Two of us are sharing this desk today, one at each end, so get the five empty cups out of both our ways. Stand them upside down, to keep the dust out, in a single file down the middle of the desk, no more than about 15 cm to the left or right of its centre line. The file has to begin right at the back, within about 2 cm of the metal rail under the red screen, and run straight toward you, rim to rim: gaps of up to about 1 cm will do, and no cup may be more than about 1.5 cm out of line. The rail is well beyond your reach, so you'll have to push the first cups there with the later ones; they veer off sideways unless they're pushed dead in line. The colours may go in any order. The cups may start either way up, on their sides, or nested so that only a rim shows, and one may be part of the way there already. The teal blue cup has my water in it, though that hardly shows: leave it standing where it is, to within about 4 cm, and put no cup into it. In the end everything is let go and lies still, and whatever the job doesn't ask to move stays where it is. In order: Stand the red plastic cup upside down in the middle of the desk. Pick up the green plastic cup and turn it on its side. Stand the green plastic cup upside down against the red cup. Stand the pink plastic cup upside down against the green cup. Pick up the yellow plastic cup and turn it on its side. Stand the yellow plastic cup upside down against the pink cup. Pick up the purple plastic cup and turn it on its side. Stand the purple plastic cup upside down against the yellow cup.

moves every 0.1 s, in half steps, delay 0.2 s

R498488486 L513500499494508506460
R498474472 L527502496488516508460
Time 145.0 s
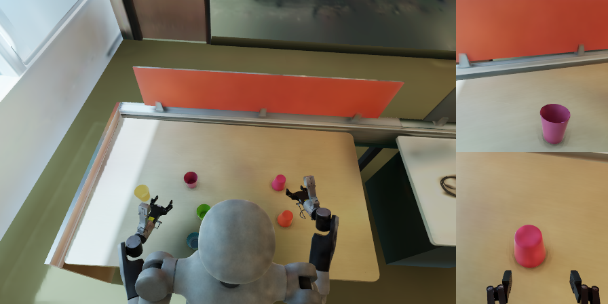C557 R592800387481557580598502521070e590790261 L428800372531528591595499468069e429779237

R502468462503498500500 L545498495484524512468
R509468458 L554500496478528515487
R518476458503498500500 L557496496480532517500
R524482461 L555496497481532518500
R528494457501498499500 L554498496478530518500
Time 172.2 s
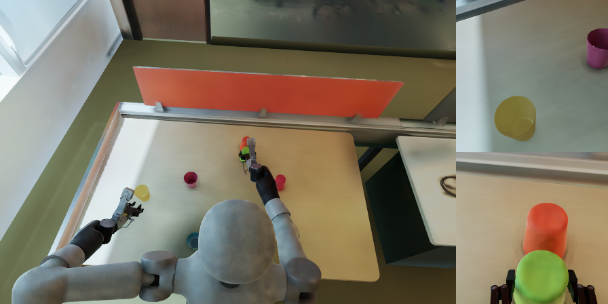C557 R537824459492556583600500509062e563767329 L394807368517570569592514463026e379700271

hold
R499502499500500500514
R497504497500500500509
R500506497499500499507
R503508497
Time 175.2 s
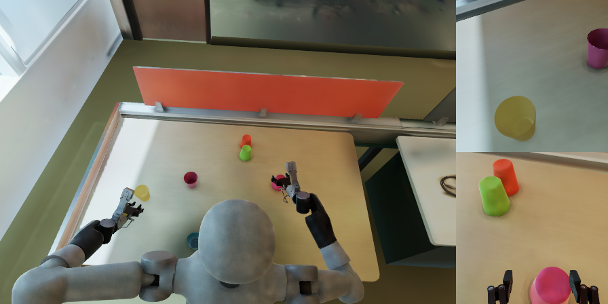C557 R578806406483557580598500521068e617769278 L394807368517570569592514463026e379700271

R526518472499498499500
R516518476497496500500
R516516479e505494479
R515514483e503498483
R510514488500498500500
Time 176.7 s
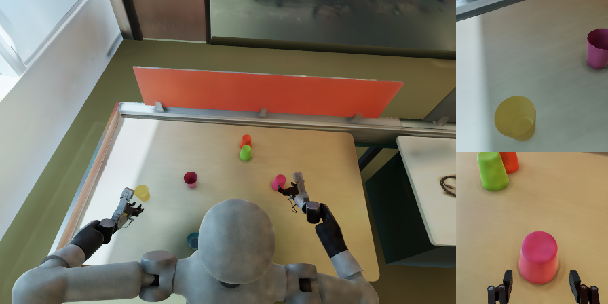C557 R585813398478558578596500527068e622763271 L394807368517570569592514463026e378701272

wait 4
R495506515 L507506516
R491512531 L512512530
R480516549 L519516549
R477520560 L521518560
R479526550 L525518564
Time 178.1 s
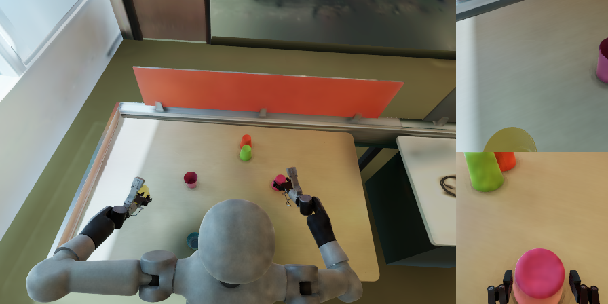C557 R582824410478559578596499528068e615771282 L400816386517570569592514463026e375717281

R497496506501500501484 L501506513500500500474
R496498504501500501486 L500500506500500500474
R496486501500500500486 L500496503500500500484
R499472501500500500486 L500498503
R484464512 L501498504
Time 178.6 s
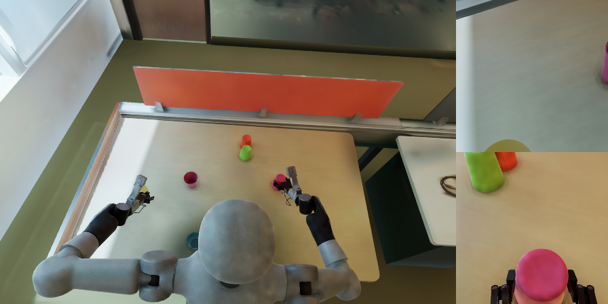C557 R581824410477560577596500528061e614772283 L401818388517571569592513463002e375722283

R471470522503504500490 L501498504
R446480530e463530527 L500476503
R433490534501504501490 L499454501
R431492538500506503490 L499440501
R430492537 L500440500
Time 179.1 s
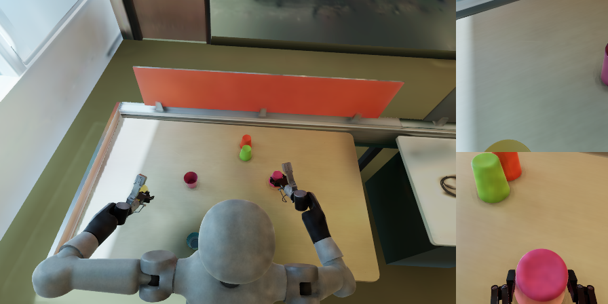C557 R573819415480559578597499525061e609775288 L401814389517571569592513463002e375720282

R431492538501504501490 L501462501
R431494538 L500486503
R430494537501504501490
R431492538501506501490
R430492537
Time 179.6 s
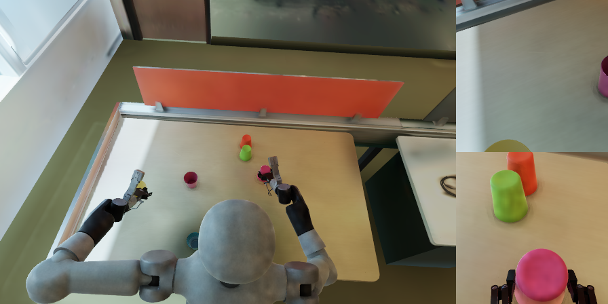C557 R557819424483559579598499521061e597781297 L401807389517570569592514463002e375716280

R433494534501504501490
R458494523
R460494519
R467496520500504500490
R467496518e463504516
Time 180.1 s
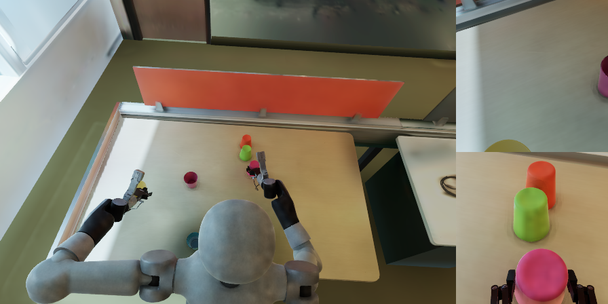C557 R545818430486559579598500518061e586783305 L401807389517570569592514463002e375716280

R471496513
R476496512501504501490
R483494511
R483496508500504500490
R487496510
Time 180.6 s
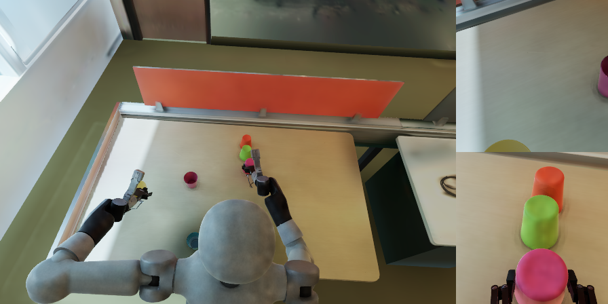C557 R539818433488559580599500515061e579783308 L401807389517570569592514463002e375716280

R483496508501504501490
R488496508501506501490
R487498507
R488496508500504500490
R493494507
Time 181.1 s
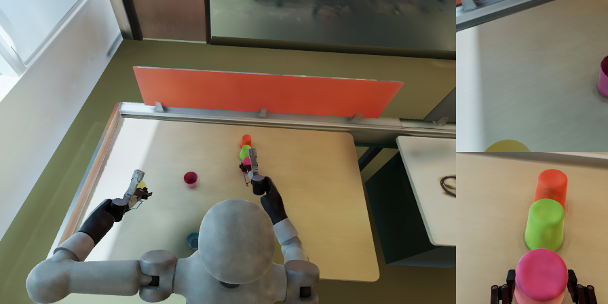C557 R536818435491559580599500511061e575784310 L401807389517570569592514463002e375716280

R493494504
R500498503
hold
R500496503
R499496501
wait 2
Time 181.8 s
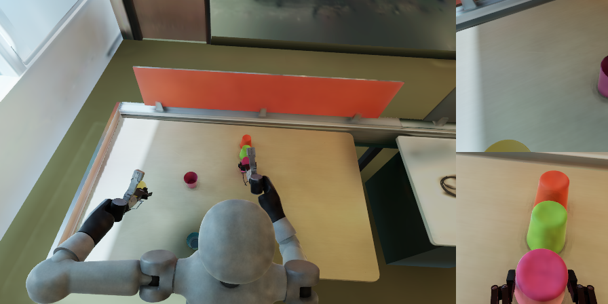C557 R535818436492559580599500510061e573783311 L401807389517570569592514463002e375716280

hold
R500508506
R501518513
R500528520
R498532524
R498520530
R499508534
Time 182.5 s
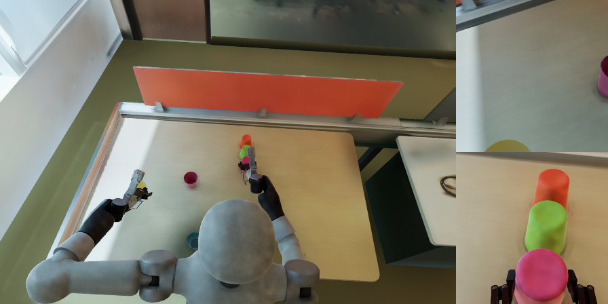C557 R535822439492559581600500510061e572782313 L401807389517570569592513463002e375716280

R499498525
R500498520
R500502520
R498500521
R498498518
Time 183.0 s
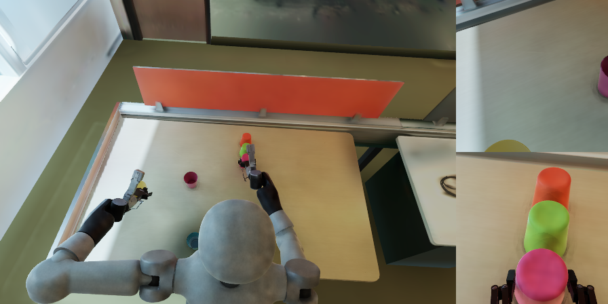C557 R536824446492559580600500510061e569778318 L401807389517570569592513463002e375716280

R498498510
R500498508
R500502511e504484516
R498500516e502480520
R508498514
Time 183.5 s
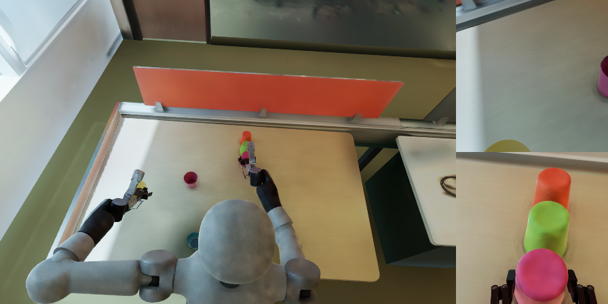C557 R535824449491559580599501510061e568776321 L401807389517570569592513463002e375716280

R507500507
hold
hold
hold
hold
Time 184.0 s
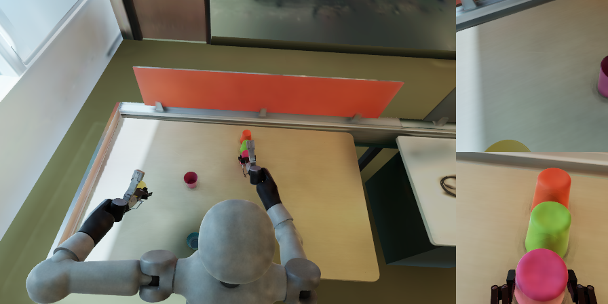C557 R536824450492559580599500510061e568773324 L401807389517570569592513463002e375716280

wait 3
R504500504
R510500510
R507498524
R501498535
R498494541 L512482516500500492499
R498494541 L528466532500500483499
R499496528 L534454547503500477499
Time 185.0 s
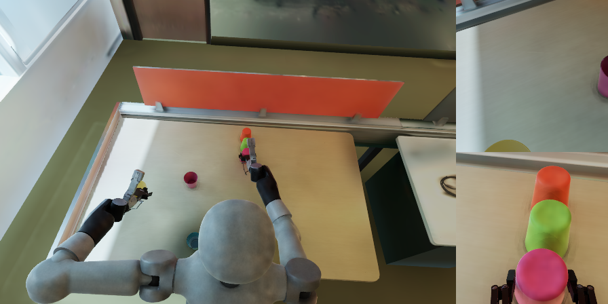C557 R537824456492559580599500510061e564768328 L402806389519571568592511463002e375717280

R497494514 L538454549502500473499
R500498506 L523470533502500482499
L526470530502500482499
L539466535499500473499
R500500500500502500514 L549460542501500469499
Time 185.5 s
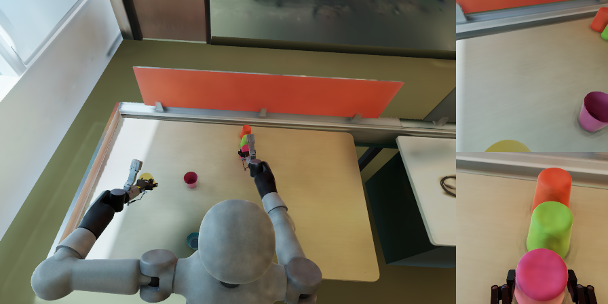C557 R536824460492559580600500510061e559761333 L412797399535564568592490462002e375722284

R500502500500502500509 L550462541502498470499
R500502500500500500508 L553466538501500469499
R503504500 L554466537501500469499
R505486487 L553468535501500469499
R503470475 L557468534501500469499
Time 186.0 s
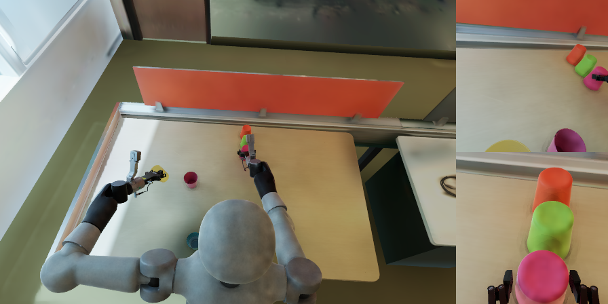C557 R536824460492559580600500510068e561762332 L425789407550554568587466463002e376728289

R508462462e574544465 L557472531501500469499
R511458454500502503500e569536465 L557472528501500472499
R512470469 L533484521500500483499
R495476466497500514500 L536482521500500480499e511532514
R483470456495498527500 L549478522499498473499
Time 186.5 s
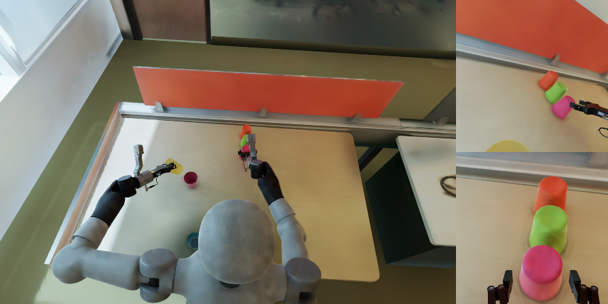C557 R536813453492558581600501510068e572770325 L439783413562540567576446462002e379736296

R480464450495498535500 L565482521499498467499
R480470447493500537500 L563486523498496469499
R477470447493500539500 L565486521496494470499
R474470447493498539500 L566486520496492470499
R479470449495498538500 L569488514496492470499
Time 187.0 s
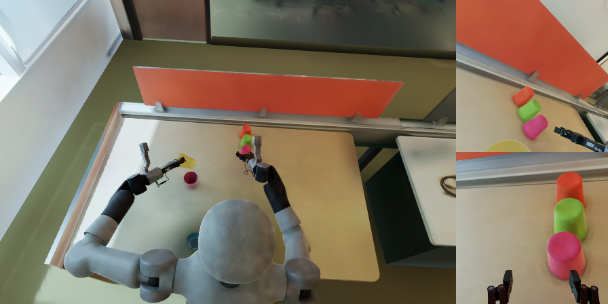C557 R529803441472556578594531511068e577777317 L454777419569523569560428465002e383745301

R476468449495498538500 L570492513495494469499
R477470447492500538500 L572496509495494469499e535558514
R474470447493500539500 L571500507495492472499e538560511
R469468447493498539500 L568506499495492469499
R469470447493498539500 L565508496495492469499
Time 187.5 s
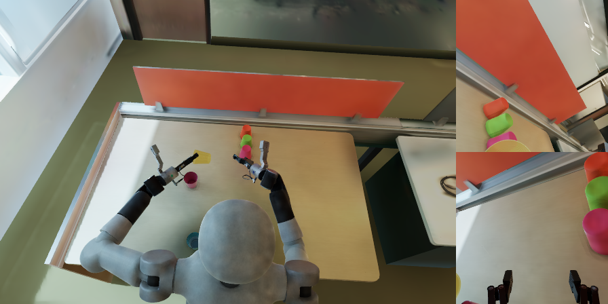C557 R522793429452546575578562511068e576785307 L471775422568507573540413471002e390756305

R470468448493498539500 L553512491494492470499
R473472451493498537500 L540512490495494472499
R484484469495498524500 L520510492496496482499
R486488474495498521500 L510512496496496484499
R486486474497500523500 L504506499498494483499
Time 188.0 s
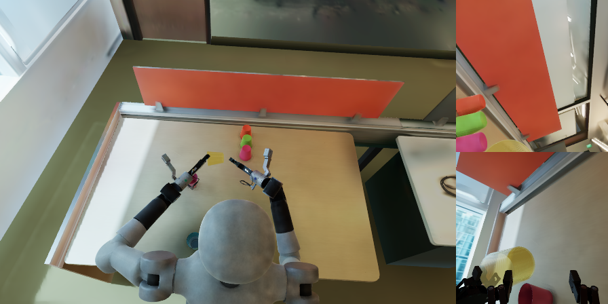C557 R515785417438532572555583510068e572790297 L483776420564494577520405476002e397767305

R485488476495500521500 L506510497496494484499
R488492481497500517500e506504483 L501508499497496489499
R492492486498500516500e514502486 L500506497498496486499
R495498486497498514500 L500508497496494482499e522528485
R496498487497498514500 L503510497496494482499e526530484
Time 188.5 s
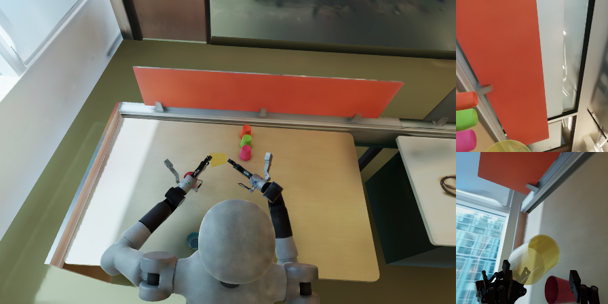C557 R511780413433522571540591508068e570792293 L485777420560487579507403478002e401771304

R499498493498500510500 L500508500497496489499
R499502496 L499508499498494483499
Re517498500 L500508497496492473499
Re521496502 L506514494495494474499
L500512497495494480499
